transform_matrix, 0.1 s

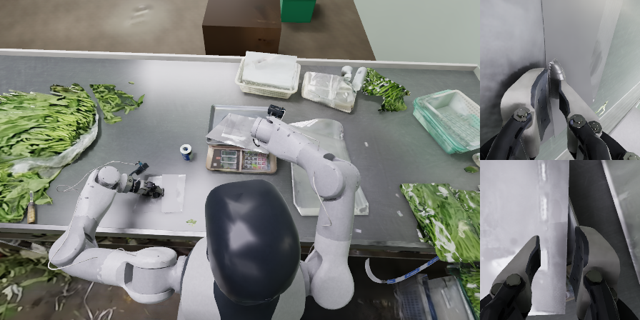R 607 -133 157, 53 -22 -82, -38 -93 0, 25. L 382 380 15, 12 -70 -71, 11 -70 71, 6. Camera -85 6 1100, 51 1 -86, 2 -100 0
right matrix: 0.756 -0.379 0.533 0.607 -0.311 -0.926 -0.216 -0.133 0.576 -0.002 -0.818 0.157; gripper: 0.025
left matrix: 0.987 0.112 0.116 0.382 0.161 -0.698 -0.697 0.380 0.003 0.707 -0.707 0.015; gripper: 0.006

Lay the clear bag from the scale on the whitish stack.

right matrix: 0.757 -0.389 0.525 0.606 -0.322 -0.921 -0.218 -0.134 0.569 -0.004 -0.822 0.148; gripper: 0.024
left matrix: 0.987 0.112 0.116 0.382 0.161 -0.698 -0.697 0.380 0.002 0.707 -0.707 0.015; gripper: 0.000
